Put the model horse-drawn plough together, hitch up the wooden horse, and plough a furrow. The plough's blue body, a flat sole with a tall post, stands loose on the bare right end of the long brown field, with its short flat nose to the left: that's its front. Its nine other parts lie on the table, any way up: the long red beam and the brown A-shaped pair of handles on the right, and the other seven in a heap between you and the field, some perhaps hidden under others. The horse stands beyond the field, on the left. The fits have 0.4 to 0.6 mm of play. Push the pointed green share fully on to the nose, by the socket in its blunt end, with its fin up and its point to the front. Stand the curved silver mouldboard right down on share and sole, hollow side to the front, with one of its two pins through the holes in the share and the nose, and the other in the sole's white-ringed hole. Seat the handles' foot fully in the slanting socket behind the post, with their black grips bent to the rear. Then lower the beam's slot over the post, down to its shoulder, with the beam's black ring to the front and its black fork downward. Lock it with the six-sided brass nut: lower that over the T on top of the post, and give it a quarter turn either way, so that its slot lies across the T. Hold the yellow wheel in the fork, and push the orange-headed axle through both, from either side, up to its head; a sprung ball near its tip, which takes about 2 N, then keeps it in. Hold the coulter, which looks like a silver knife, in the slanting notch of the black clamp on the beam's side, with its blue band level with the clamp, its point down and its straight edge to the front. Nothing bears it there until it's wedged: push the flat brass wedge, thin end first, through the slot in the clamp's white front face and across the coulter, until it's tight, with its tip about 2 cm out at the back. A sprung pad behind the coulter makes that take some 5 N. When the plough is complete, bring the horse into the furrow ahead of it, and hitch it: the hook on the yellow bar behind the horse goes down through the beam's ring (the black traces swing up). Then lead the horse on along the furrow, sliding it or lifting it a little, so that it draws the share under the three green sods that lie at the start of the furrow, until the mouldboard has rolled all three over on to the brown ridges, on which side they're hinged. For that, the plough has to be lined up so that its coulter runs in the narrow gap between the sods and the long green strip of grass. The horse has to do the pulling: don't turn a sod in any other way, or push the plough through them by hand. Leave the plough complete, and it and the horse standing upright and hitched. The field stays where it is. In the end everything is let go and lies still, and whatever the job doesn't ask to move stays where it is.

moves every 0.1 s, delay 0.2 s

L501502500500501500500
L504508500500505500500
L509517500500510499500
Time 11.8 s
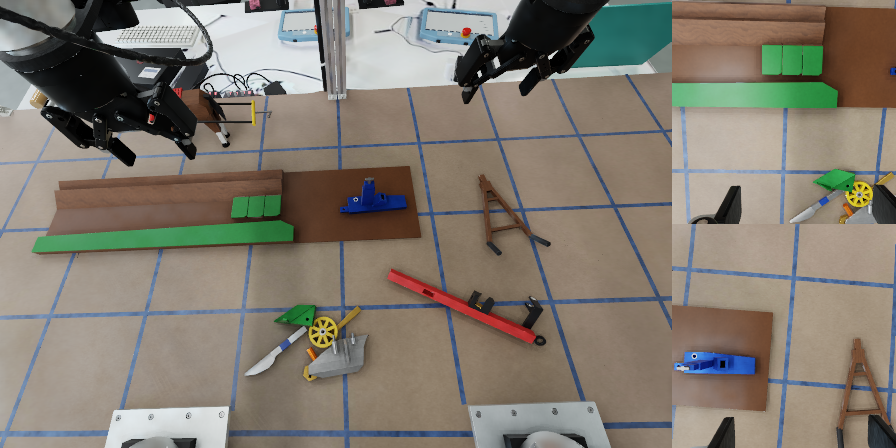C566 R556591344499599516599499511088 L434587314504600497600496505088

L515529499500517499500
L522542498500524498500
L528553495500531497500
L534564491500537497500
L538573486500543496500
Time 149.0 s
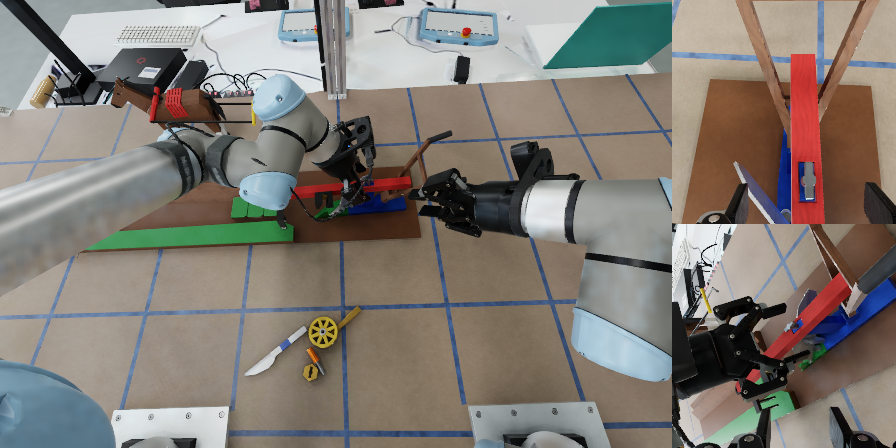C566 R530620314437565542556576466043 L511651342548588504508500400080

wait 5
L490483500
L481466499
L477454487499500503500
L475447475499500505500
L478448461498500509500
L480450450498500511500
L486463458498500510500
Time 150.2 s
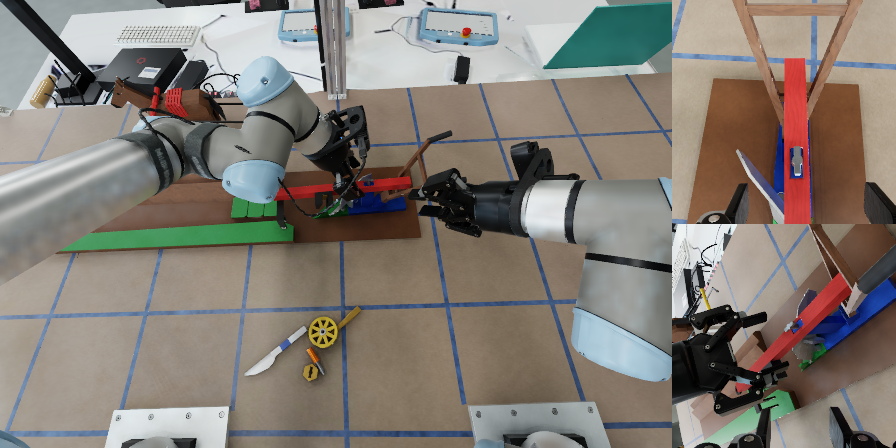C566 R530620314437565542556576466043 L506642339546589503508500400080

L491474469499500507500
L495485482499500504500
L497492491
L499496495
L499498498
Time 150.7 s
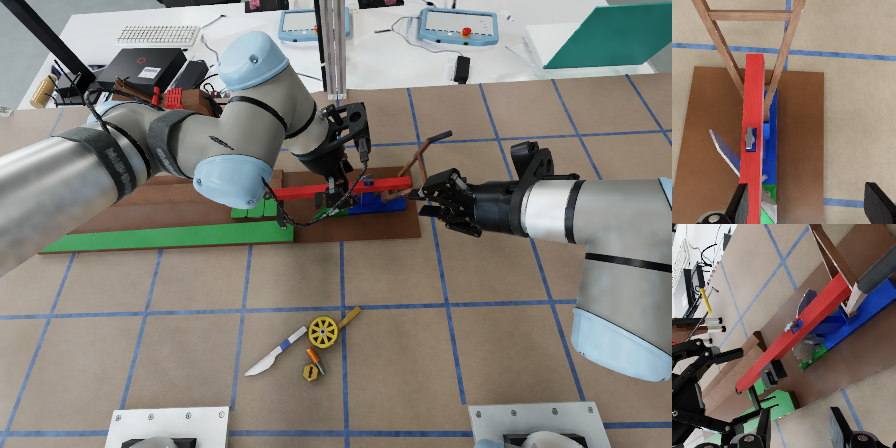C566 R530620314437565542556576466043 L502632328538592502508499400080

hold
hold
hold
R506481493
R511462485
R516443478
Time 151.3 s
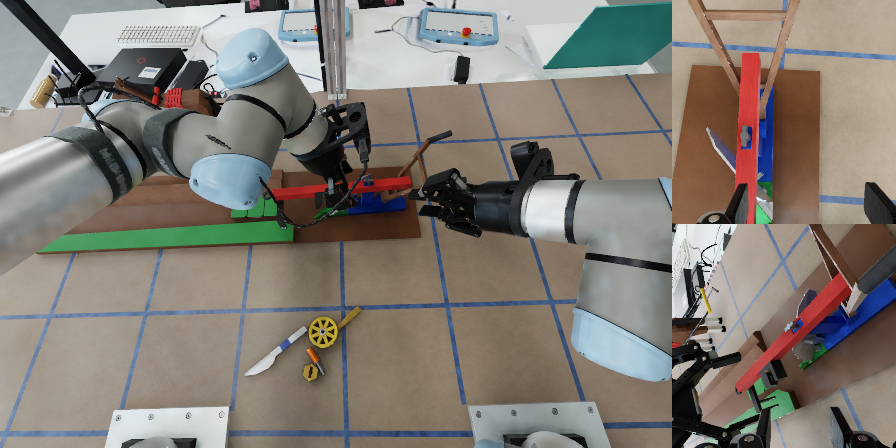C566 R530620313437565542556576466043 L502631327538593501508498400080

R519431473
R515443478
R510460484
R505477490
R502488495
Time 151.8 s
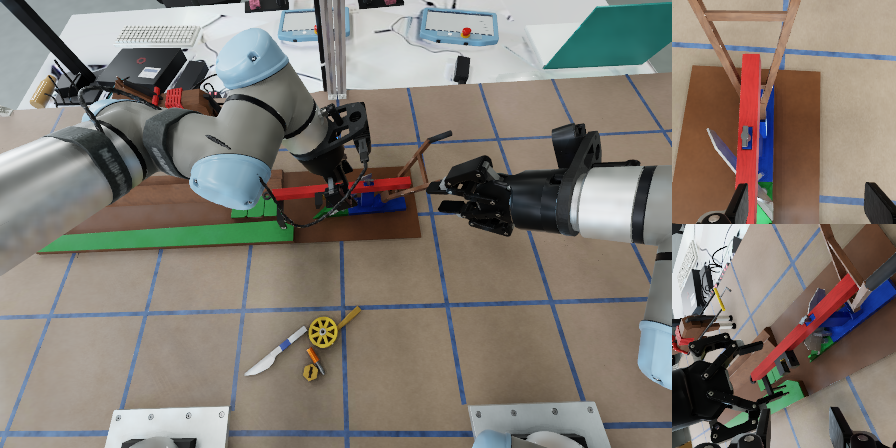C566 R534605308437565542556576466043 L502631328538593502508498400080

R501494498
R500497499
hold
hold
hold
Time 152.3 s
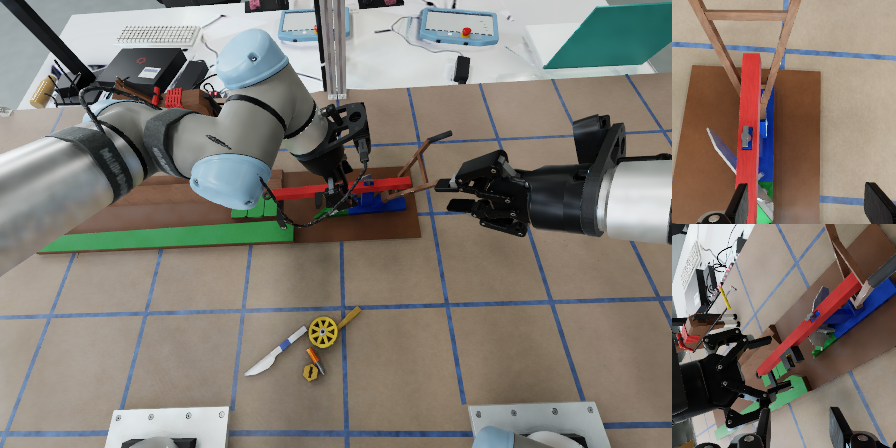C566 R535600306437565542556576466043 L502632328538593501508498400080

L501510485498500503500
L501537446493499512500
L494569393488499524500
L494563399489499523500
L479580363489499532500
L480560394492500525500
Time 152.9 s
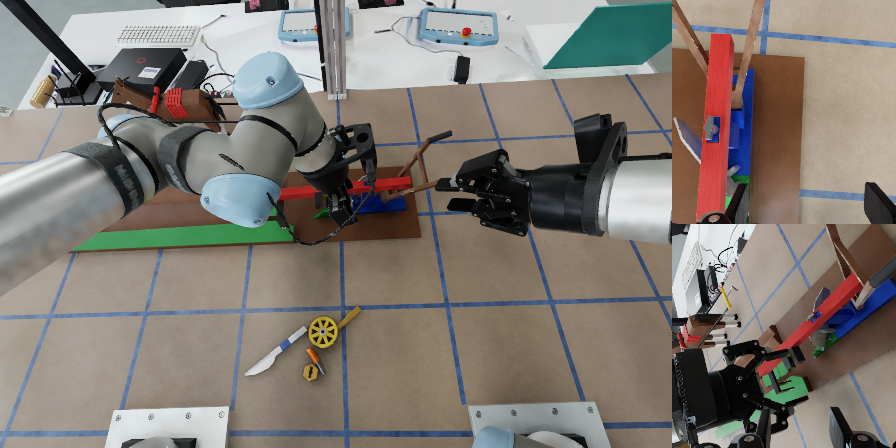C566 R535600306437565543556576466043 L502637321533594498509495400080

L463567371493501532500
L468549403496501524500
L457549394498502528500
L458539411499503524500
L466528433500502518500
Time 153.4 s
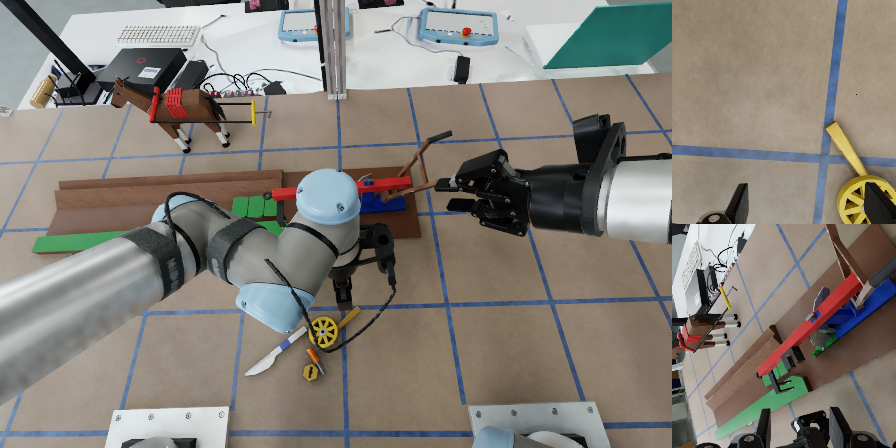C566 R535600306437565542556576466043 L496658285504599488512488401080

L477517457500502512500
L487509476501501507500
L494504488501501503500
L497502494
L499500497
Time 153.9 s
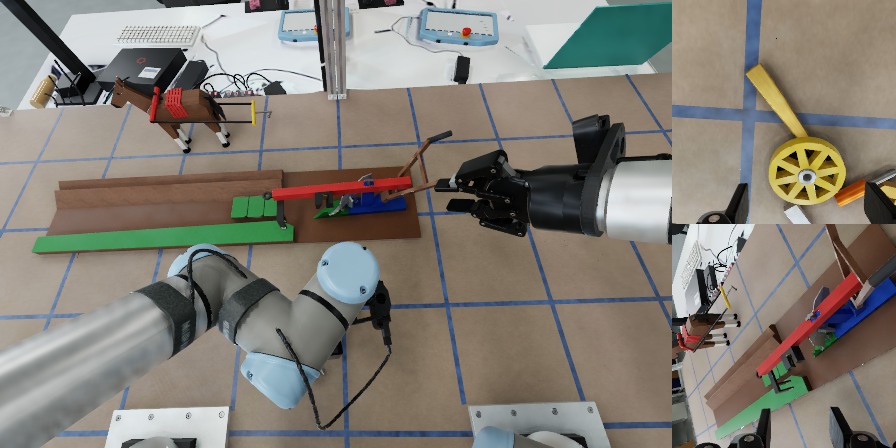C566 R535601306437565542556576466043 L486668263483598487512489401080

hold
hold
hold
hold
hold
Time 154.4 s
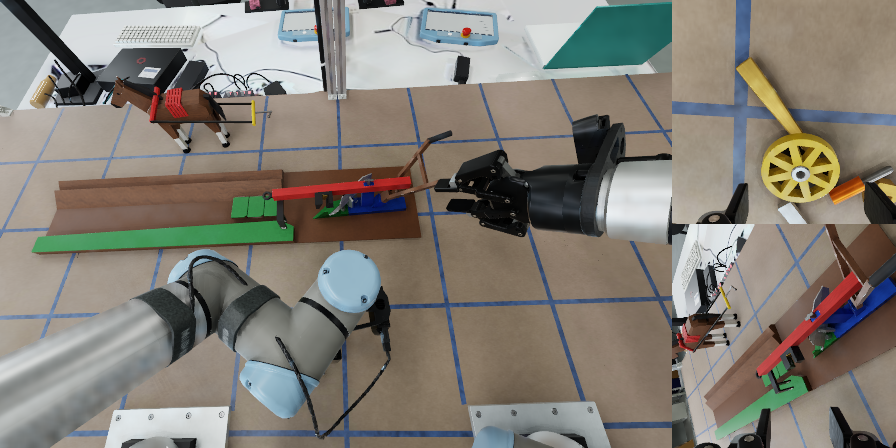C566 R535601306437565542556576466043 L485668262483598488512490401080

hold
L499504501
L499507500499499500500
L498510500
L497512499
L497513499
L497512499500499500500
L497511498
L497510498500498499500
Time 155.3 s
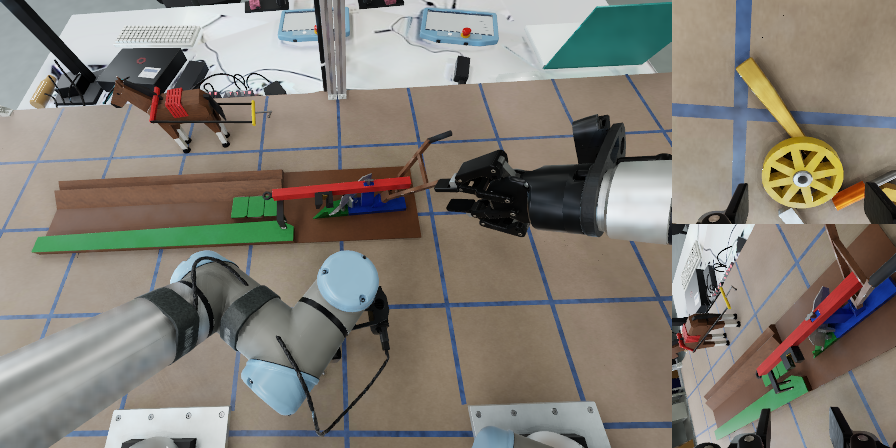C566 R535601306437565542556576466043 L485670262483598488512490401080

L498508499
L498508499
L498507499
L498507499
L498507499
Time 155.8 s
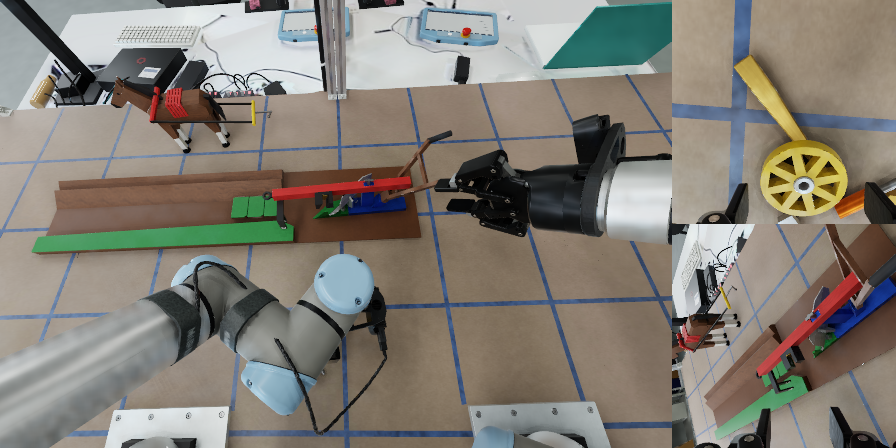C566 R535601306437565542556576466043 L485673262484598488513490401080

L498507499
L498506499
L498506499
L498506499
L498506499
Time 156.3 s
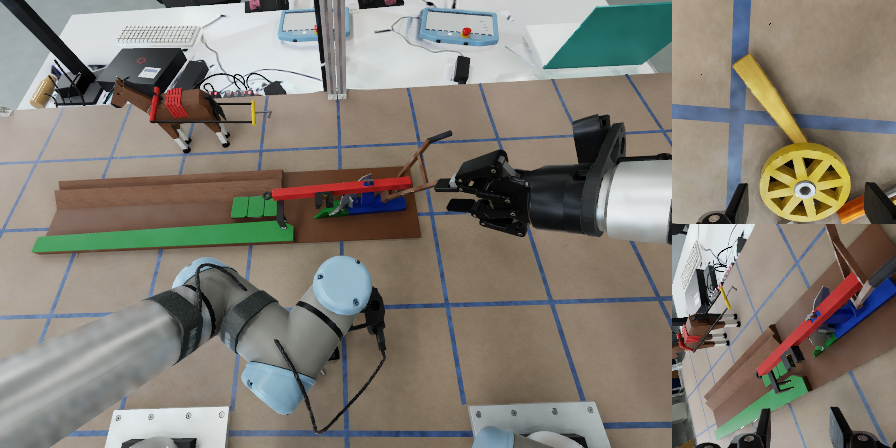C566 R535600306437565542556576466043 L484674262484598488514490401080

L498506499
L498505499
L499505499
L499505499
L499505499
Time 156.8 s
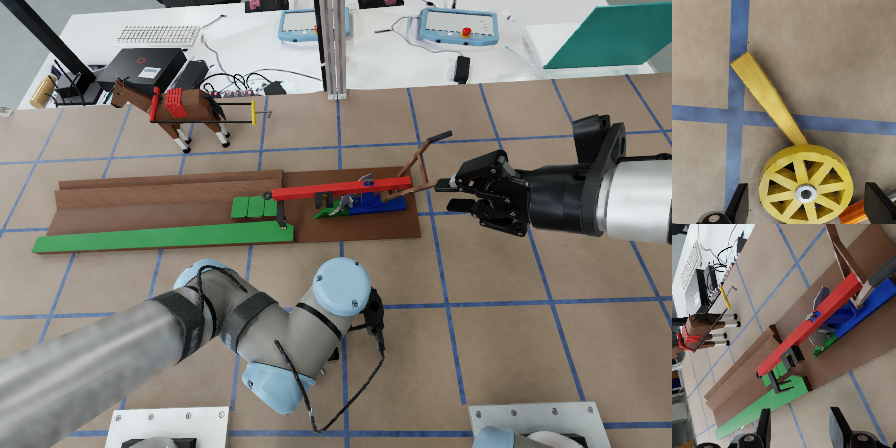C566 R535600306437565542556576466043 L484676261484598488514490401080

L499505499
L499504499
L499503499
L499502499
L499502499
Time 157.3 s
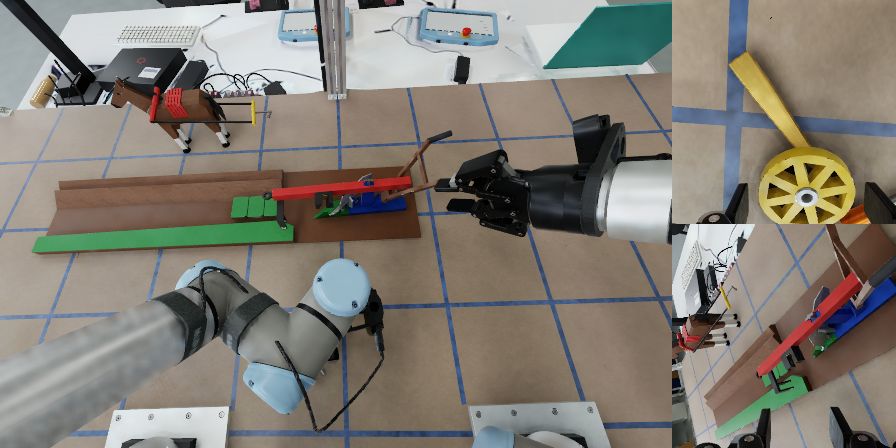C566 R535600306437565542556576466043 L484677261484598488514490401080

L499502499
hold
hold
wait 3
L500499500500500500460
L500499500500500500460
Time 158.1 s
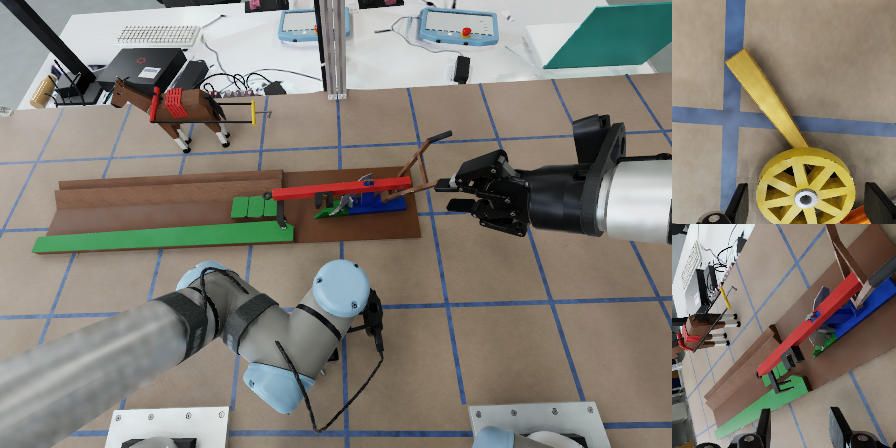C566 R535600306437565542556576466043 L484677261484598487514489402080

L500499500500500500460
hold
L500499500500500500460
L500499500500500500460
L500499501500500500460
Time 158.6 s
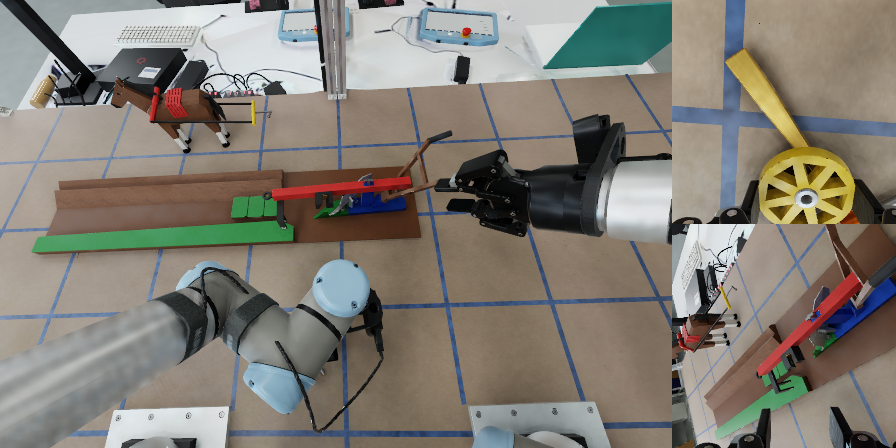C566 R535600306437565542556576466043 L484677261484598487514489402066

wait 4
L500497505
L500495509
L500473509
L500452508
L500455505
L499464503
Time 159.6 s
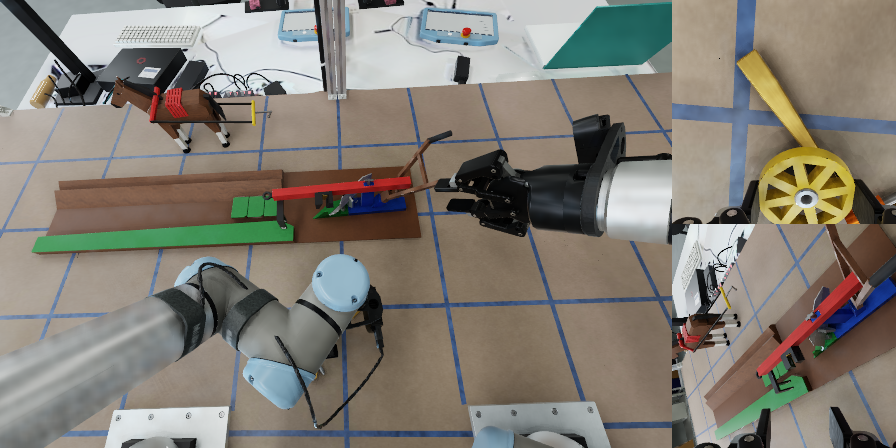C566 R535600306437565542556576466043 L484675263484598487514489402066

L499479501
L499489500
L499495500
L500498500
hold
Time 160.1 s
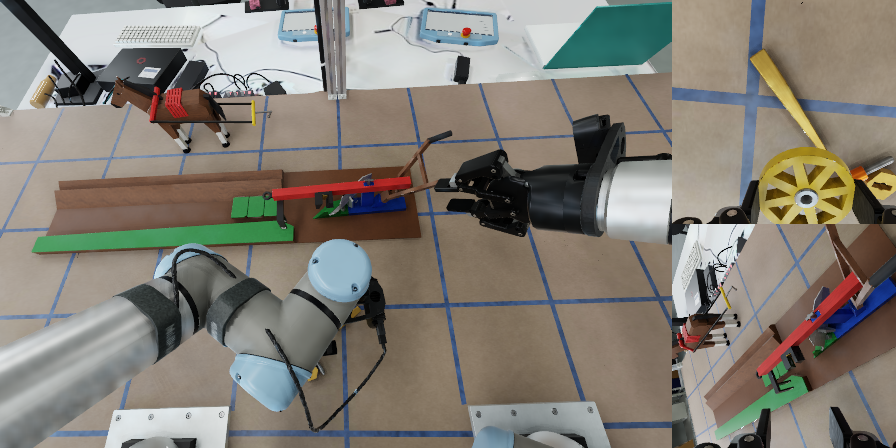C566 R535600306437565542556576466043 L484665264484598487514489402066

hold
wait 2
L497508527503500503490
L490521576508500508490
L485529601511500511490
L486526590509500509490
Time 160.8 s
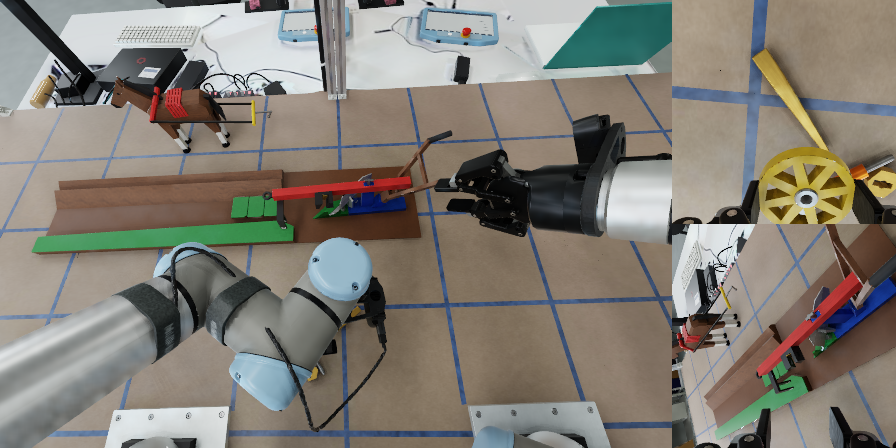C566 R535600306437565542556576466043 L483665266483598488514490401066

L489519564507500507490
L493512537504500504490
L496506518
L498503509
L499502504
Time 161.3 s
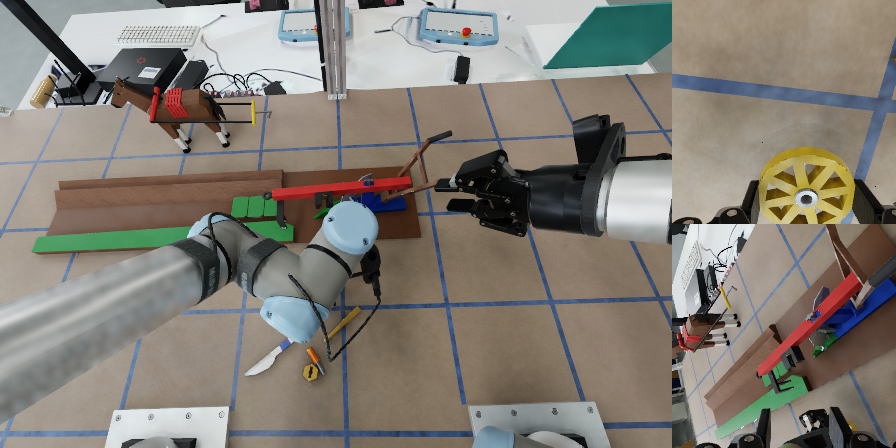C566 R535600306437565542556576466043 L480671287475597496514499401066

hold
hold
hold
hold
hold
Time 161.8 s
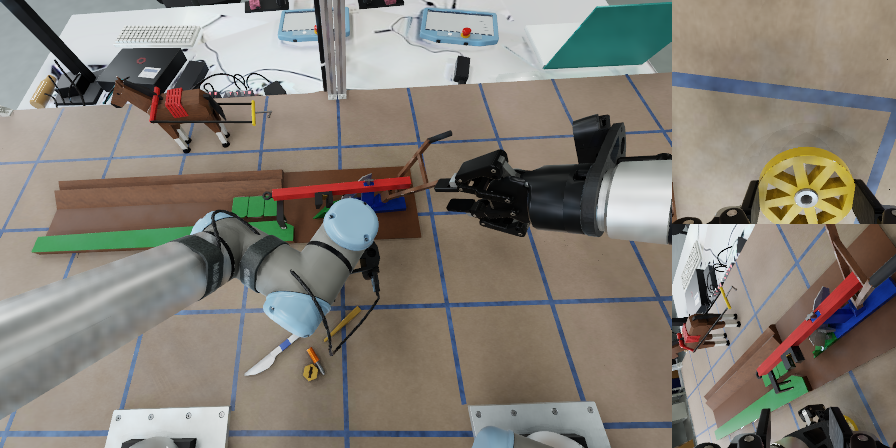C566 R535600306437565542556576466043 L480672290474597497514501401066

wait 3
L500502499
L500504499
L500506500
L500507500
L500508500
L500508500
L500508500
L500507500
L500507500
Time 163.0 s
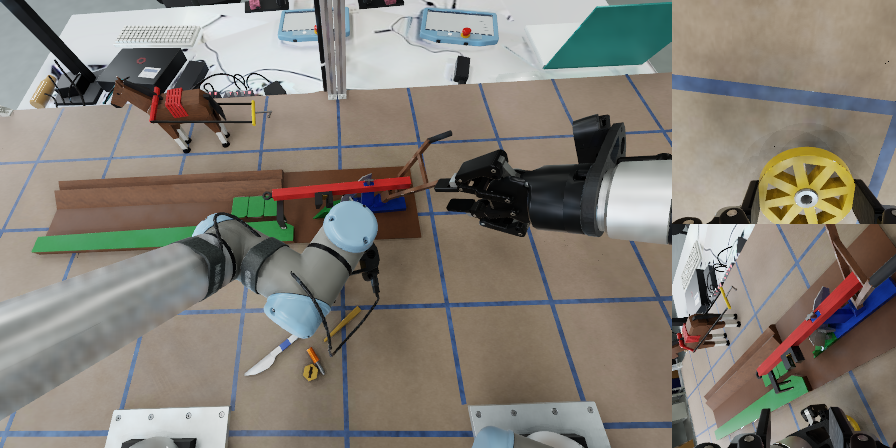C566 R535600306437565542556576466043 L480674289475597497514500401066

L500506500
L500506500
L500505500
L500505500
L500505500
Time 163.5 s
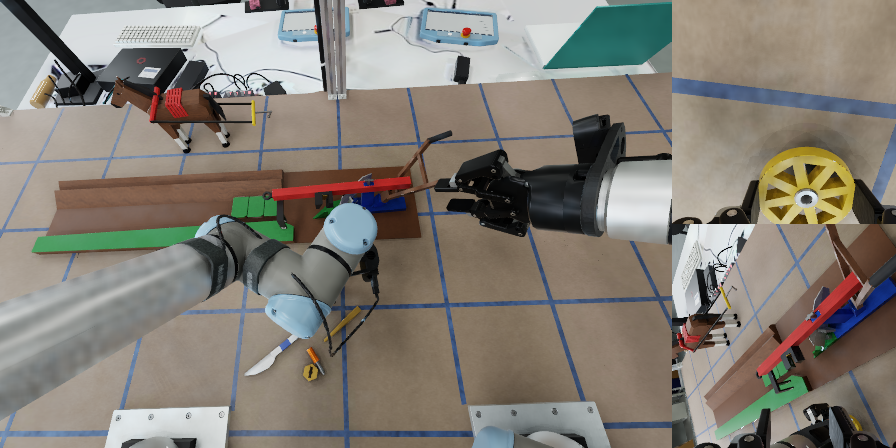C566 R535600306437565542556576466043 L480675289475597497514500401066

L500505500
L500505500
L500505500
L500505500
L500505500
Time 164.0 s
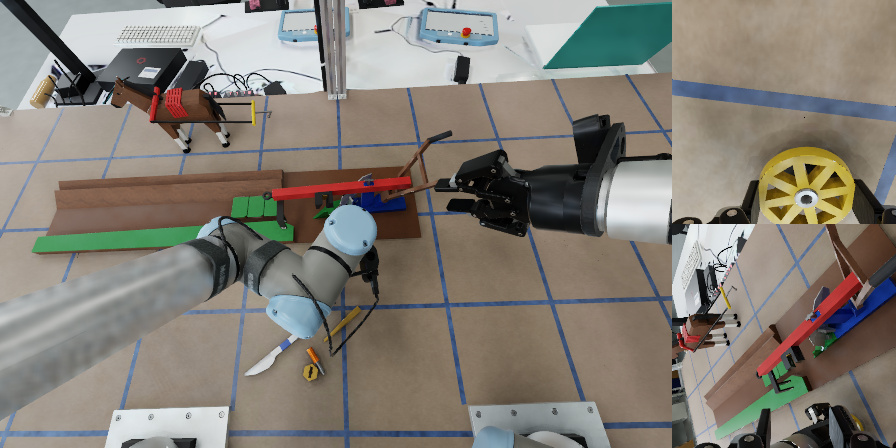C566 R535600306437565542556576466043 L480676289475597497514500401066

L500504500
L500504500
L500503500
L500502501
hold
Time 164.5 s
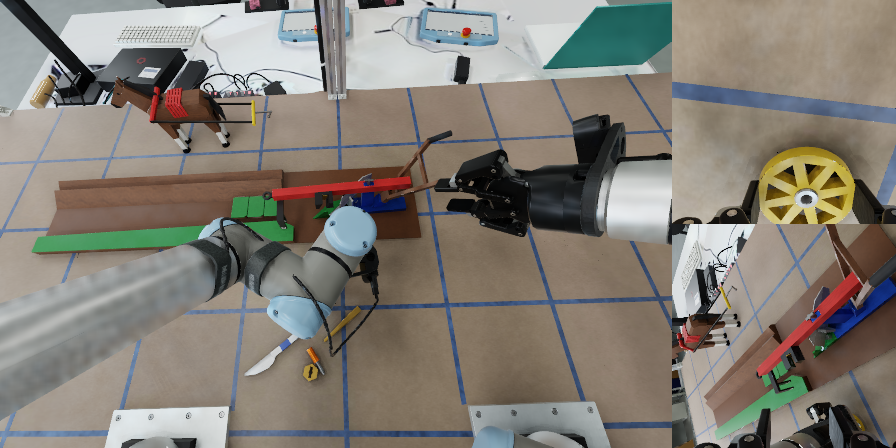C566 R535600306437565542556576466043 L480677289475597497514500401066

hold
hold
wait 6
L500500500500500500514
L500500499500500500514
L500500499500500500514
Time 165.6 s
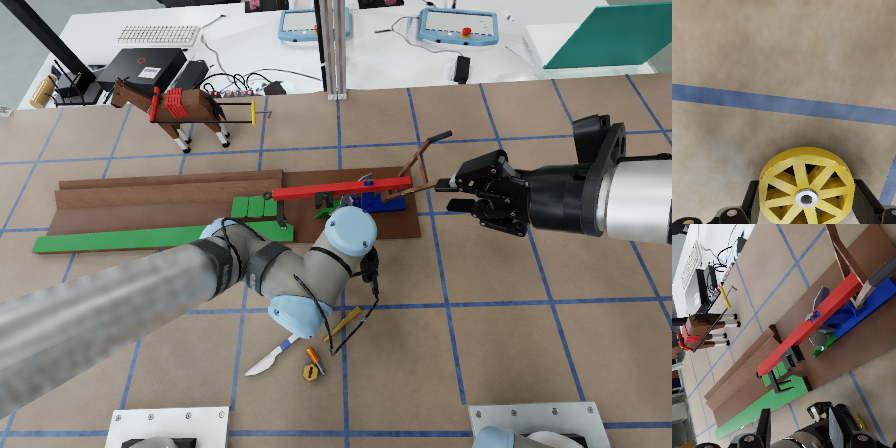C566 R535600306437565542556576466043 L480678290475597497514500401066

L500500499500500500514
L500500499500500500511
hold
hold
hold
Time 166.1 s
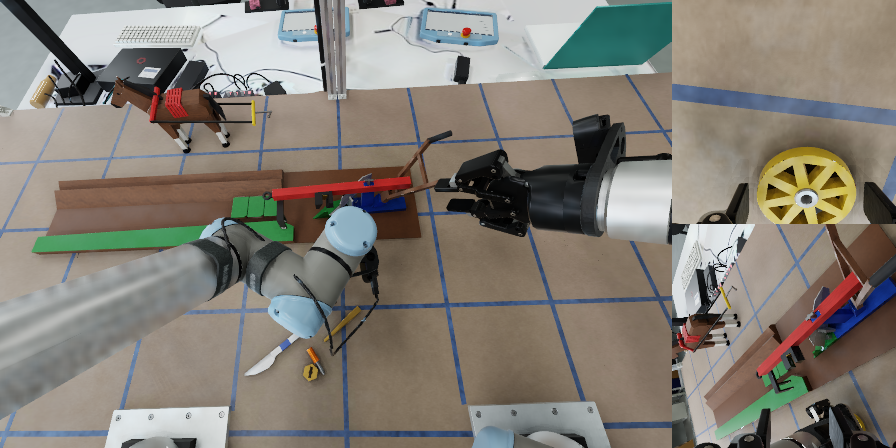C566 R535600306437565542556576466043 L480678289474597497514500401079

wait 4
L503489501
L506478501
L506478501
L505482502
L503488502
L502494501
L501497501
L501498501
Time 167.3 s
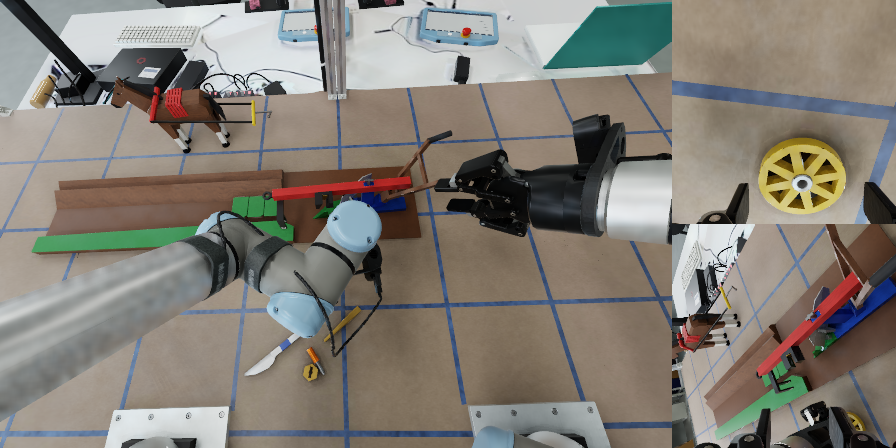C566 R535600306437565542556576466043 L481673289474597497514500401079

hold
L500499500500501499500
L500499496499504498500
L498499489498509496500
L497499482498514494500
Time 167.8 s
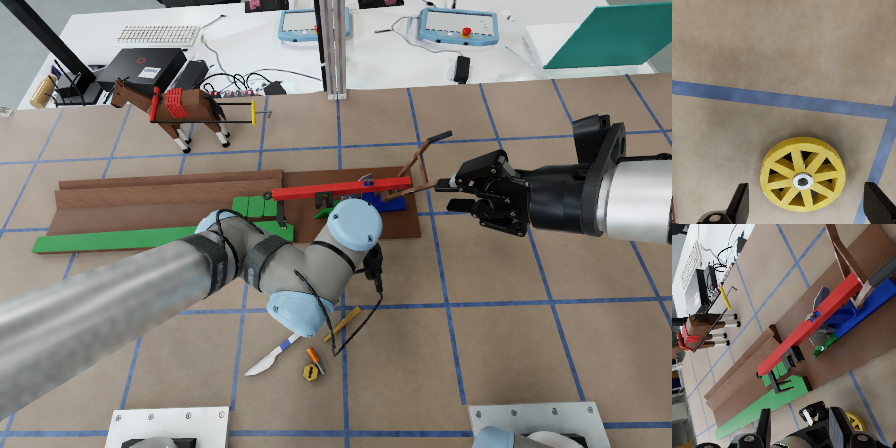C566 R535600306437565542556576466043 L481672290475597497514500401079

L495498474497520492500
L494498467497526490500
L493497461498531489500
L493497455498536487500
L492497451499539487500
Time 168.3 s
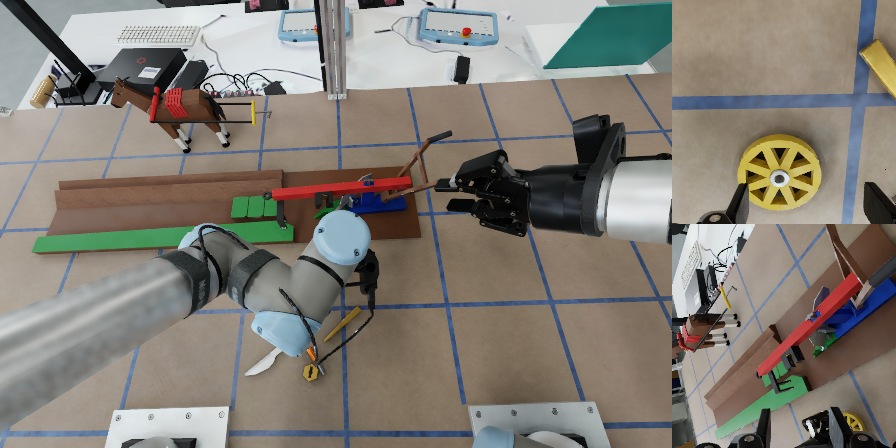C566 R535600306437565542556576466043 L481671284481598498498498400079

L492497448501542486500
L492498446502543486500
L492499446504543487500
L492499447505542488500
L492500449506539489500
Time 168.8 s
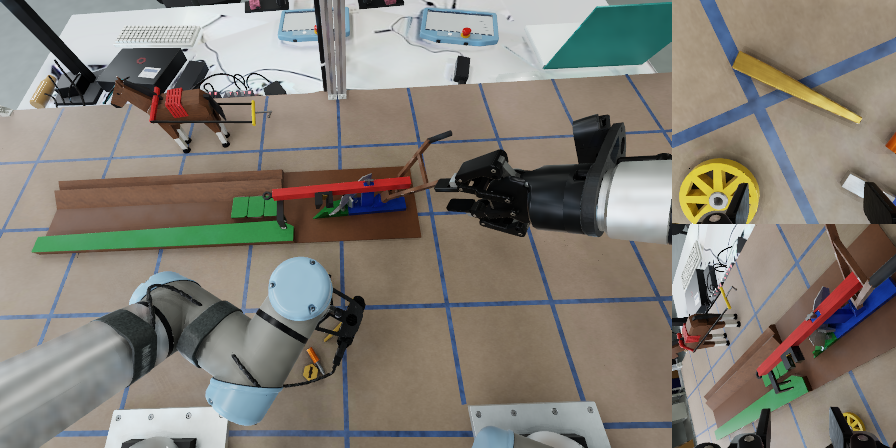C566 R535600306437565542556576466043 L479670271494600502462500408079

L493501453506536491500
L494501459506532492500
L495502466505526494500
L496502475504519495500
L497502484503512497500
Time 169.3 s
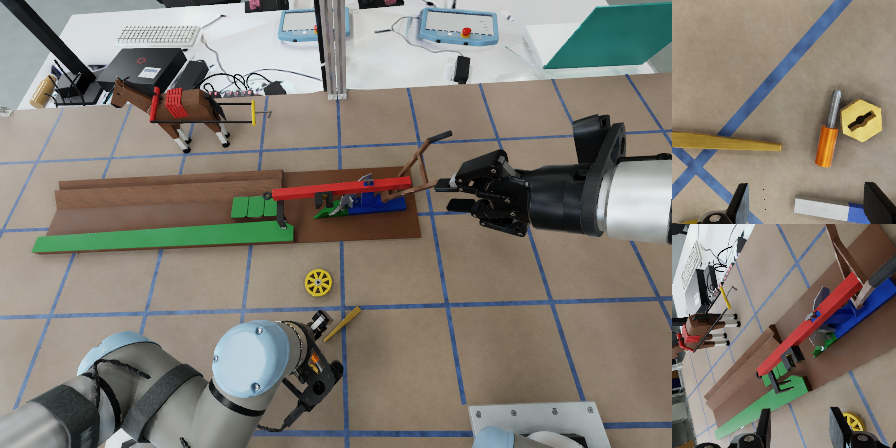C566 R535600306437565542556576466043 L477669255509599508426512433079

L498501490501507498500
L498501495501503499500
L498501497
L498501498
L499501499
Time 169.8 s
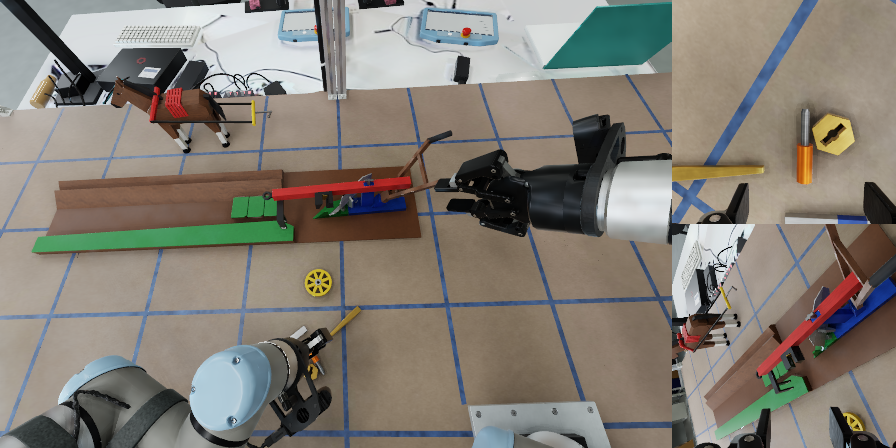C566 R535600306437565542556576466043 L477669250513599509419516444079

L499501499
hold
hold
hold
L500504501500500501460
L501506501500500501460
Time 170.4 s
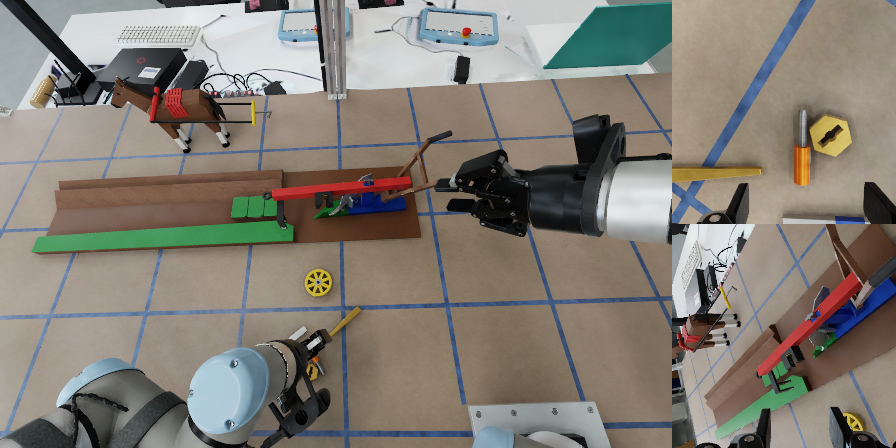C566 R535600306437565542556576466043 L476670250514599509419516444079

L501508501500501500460
L502509501
L502509501500501500460
L502509500500501500471
L502508501500500500483
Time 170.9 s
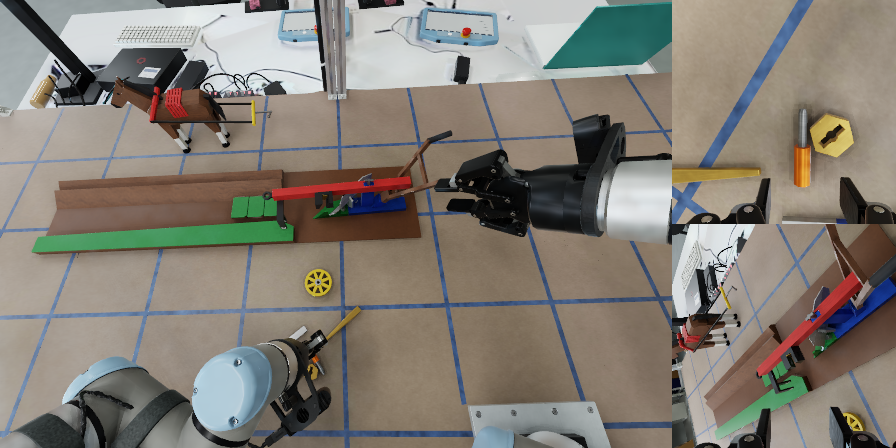C566 R535600306437565542556576466043 L476671250513599509419516444045

L501507500500500500483
L501507500500500500494
L501506500
L501505500
L501505500
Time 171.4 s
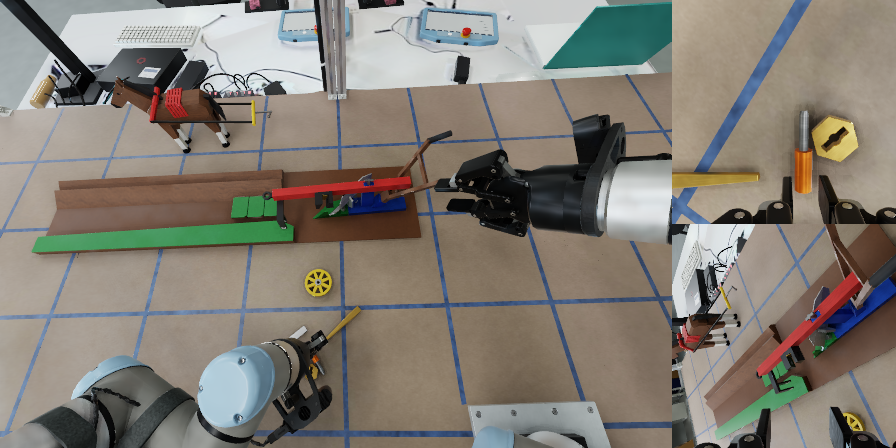C566 R535600306437565542556576466043 L477674251513599509419516444022

L501505500
L501504500
L502504500
L502504500
L502504500
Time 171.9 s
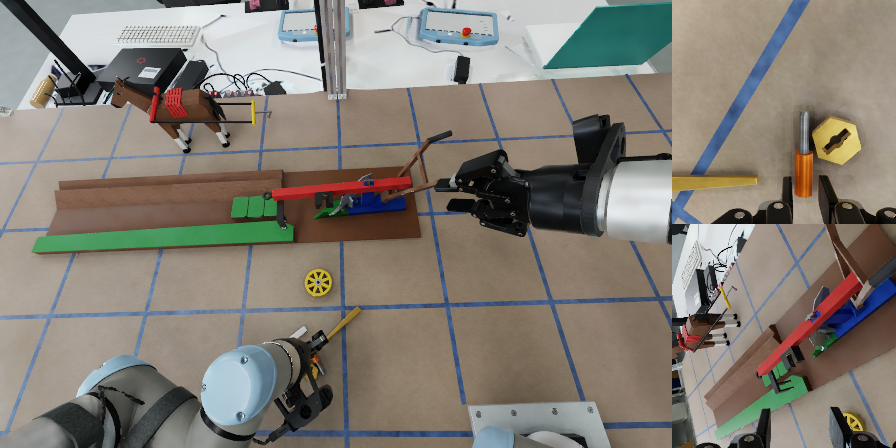C566 R535600306437565542556576466043 L477675251513599509419516444022

L501504500
L501504500
L501504500
L501504499
L501503499
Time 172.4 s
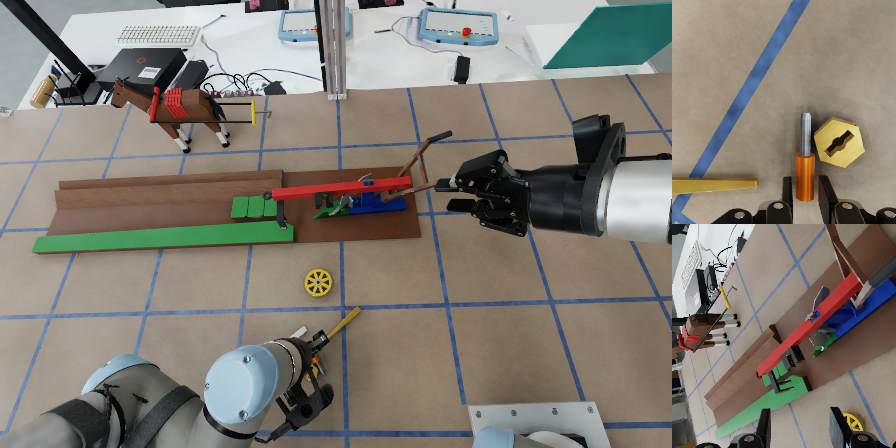C566 R535600306437565542556576466043 L477676251513599509419516444022

L501502499
hold
hold
hold
hold
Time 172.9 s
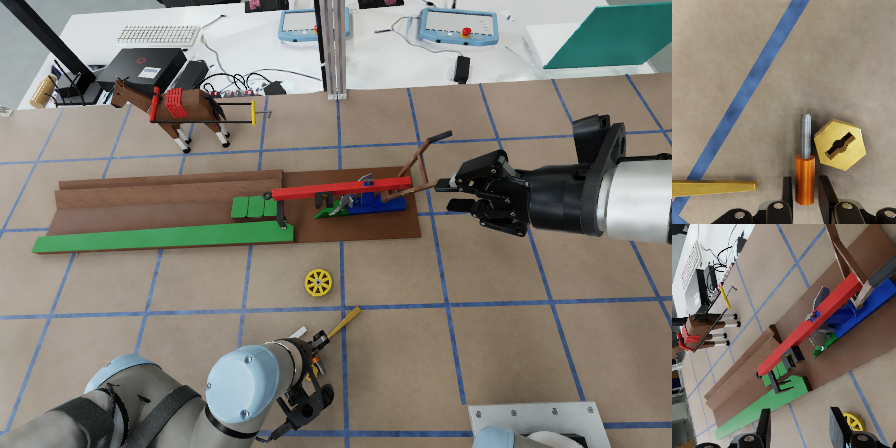C566 R535600306437565542556576466043 L477677251513599509419516444022

L500500500500500500478
L500500500500500500478
L500500501500500500478
hold
L500500501500500500487
L500500501500500500487
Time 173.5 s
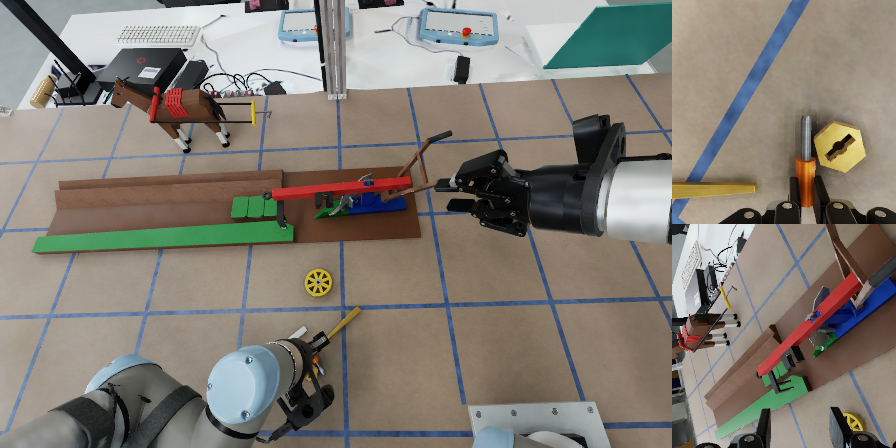C566 R535600306437565542556576466043 L477677251513599509418516444013

L500500501500500500487
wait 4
L500491500
L500483500
L500469500
L500458501
L500464501
L500473501
L500483500
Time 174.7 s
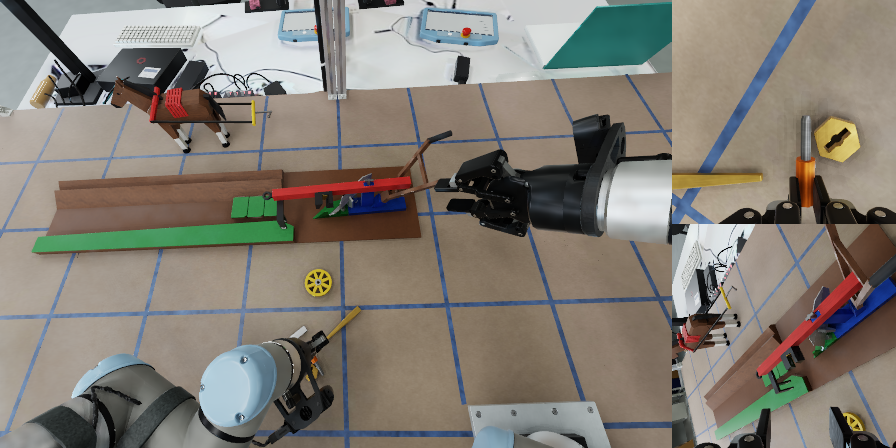C566 R535600306437565542556576466043 L477671251513599509418516444013

L500491500
L500496500
hold
hold
L501503501
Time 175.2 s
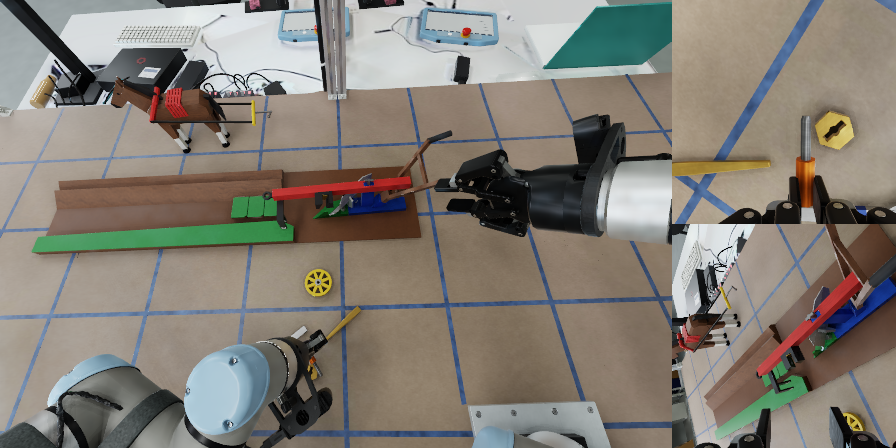C566 R535600306437565542556576466043 L477665251513599509418516444013

L501503501
L500503500
L500502500
hold
hold
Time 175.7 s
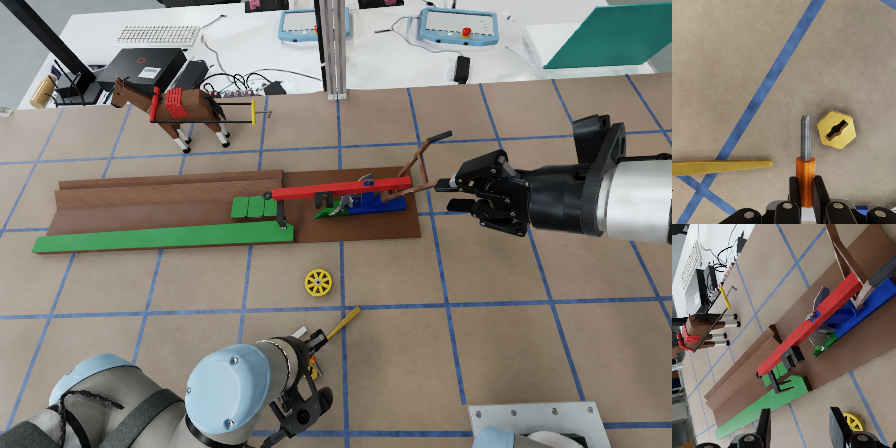C566 R535600306437565542556576466043 L477666251513599510418516444013

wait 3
L505498505
L519496519
L540494539
L565494559
L587499574
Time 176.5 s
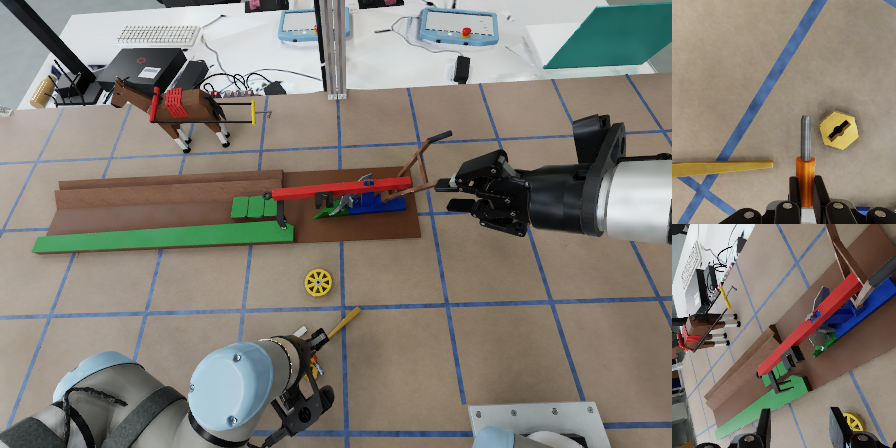C566 R535600306437565542556576466043 L479666252513599509418516444013

L603507580
L585509562
L586516556
L579520546
L567519537
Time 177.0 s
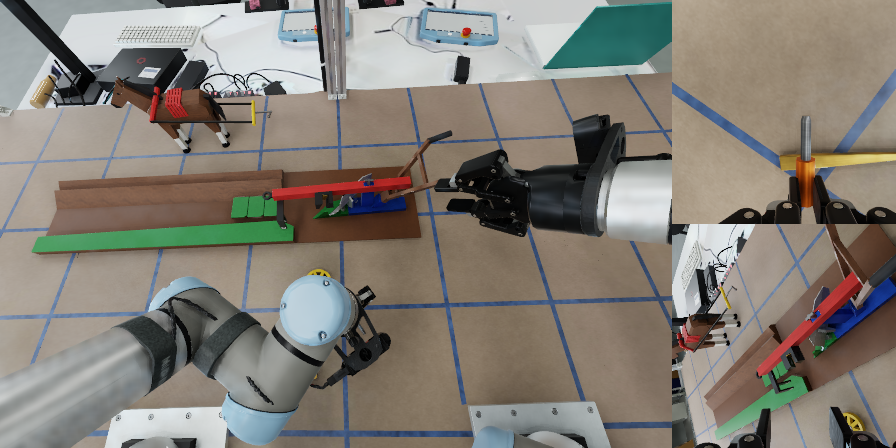C566 R535600306437565542556576466043 L502666272513599509418516444013

L549515525
L531510515
L517505508
L509502504
L504501503
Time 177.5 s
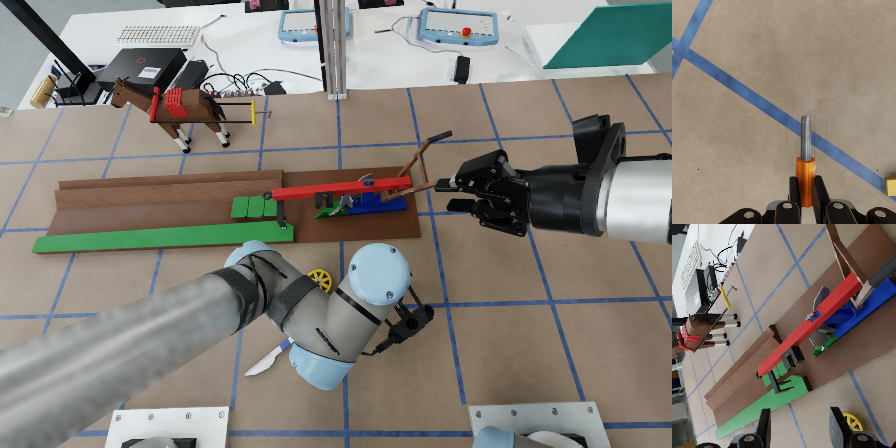C566 R535600306437565542556576466043 L519670282513599509418516444013

L502500502
hold
hold
hold
L499502499
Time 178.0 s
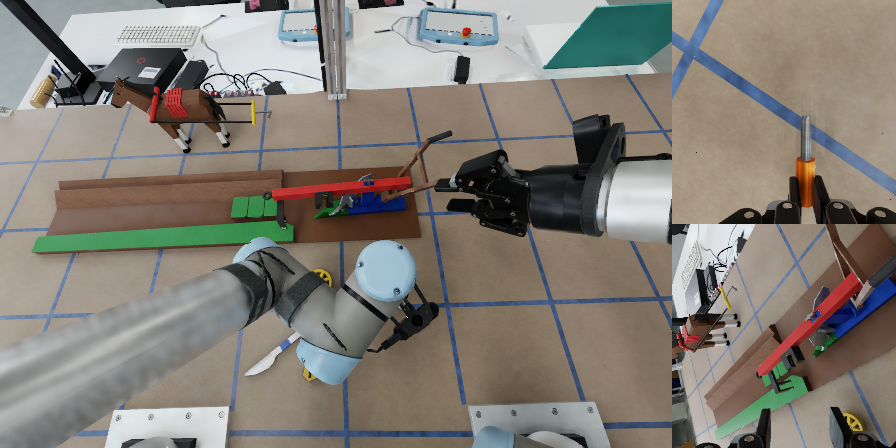C566 R535600306437565542556576466043 L521671283513599509418516444013

L499504499
L499506499
L499508499
L499508499
L499508499
L499507499
L499507499
L499506499
